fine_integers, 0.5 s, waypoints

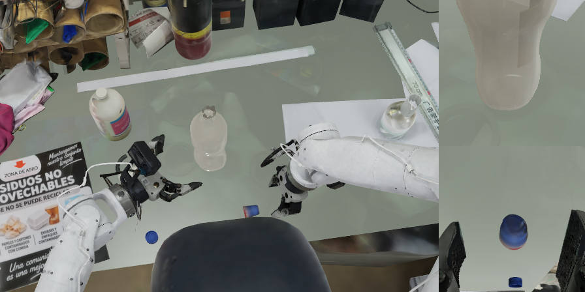R 400 -171 53, -3 26 -97, -99 -11 0, 66. L 505 25 109, 50 -86 -10, -87 -50 -1, 120. Camera 60 10 1230, 38 -6 -92, -14 -99 0
39976,-17084,5253,-22049,19674,2893,6611,50506,2491,10856,16739,-9746,15194,12020

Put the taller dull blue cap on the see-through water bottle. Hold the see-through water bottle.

39380,-11449,1616,-22225,19481,2858,5838,54390,-4096,8783,16766,-9741,15209,12020
